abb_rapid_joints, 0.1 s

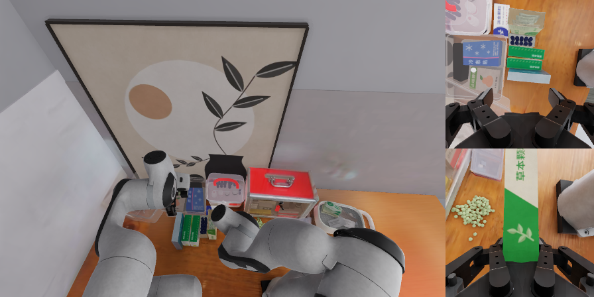R joints 28 -19 18 -168 -10 126 92, 195 -106 130, -11 -44 -89, -99 -5 15, 39. L joints 0 -40 -1 -154 -1 113 44, 330 224 316, -1 -1 -100, -100 -1 1, 85. Camera -76 32 1139, 65 -3 -76, -6 -100 -1
T_ROB_R: MoveAbsJ [28.3,-19.0,17.8,-167.7,-10.3,125.9,91.6], vmax, fine, tool0;
T_ROB_R: g_MoveTo 39.2;
T_ROB_L: MoveAbsJ [0.3,-40.0,-0.9,-153.9,-0.9,113.2,44.1], vmax, fine, tool0;
T_ROB_L: g_MoveTo 84.9;

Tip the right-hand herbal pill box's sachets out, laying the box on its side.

T_ROB_R: MoveAbsJ [23.2,-12.4,23.8,-169.5,-22.6,132.8,108.6], vmax, fine, tool0;
T_ROB_R: g_MoveTo 39.0;
